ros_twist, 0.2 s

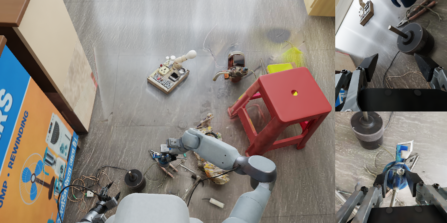R 445 -2 175, -5 45 -89, 99 12 0, 36. L 264 237 194, 78 -31 -54, -62 -51 -60, 69. Camera 20 -23 1560, 46 1 -89, 5 -100 2

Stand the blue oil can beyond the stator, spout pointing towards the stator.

right_twist: {linear: {x: 0.080, y: 0.112, z: -0.014}, angular: {x: 0.01, y: -0.02, z: -1.24}}
right_gripper: {position: 0.000}
left_twist: {linear: {x: 0.000, y: 0.000, z: 0.000}, angular: {x: 0.00, y: 0.00, z: 0.00}}
left_gripper: {position: 0.070}
